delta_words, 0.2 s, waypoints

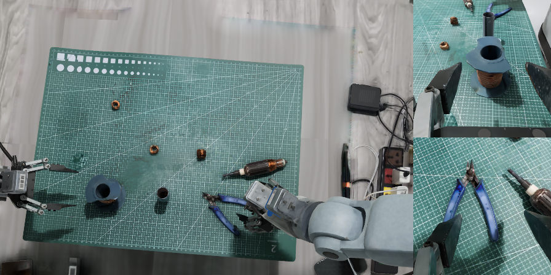R 85 1196 106, -44 86 24, 48 1 88, 68. L -275 1152 127, 91 41 -3, -3 0 -100, 67. Camera 1257, 0 98 20, 100 0 0

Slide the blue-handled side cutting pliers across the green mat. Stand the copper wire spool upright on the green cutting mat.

done
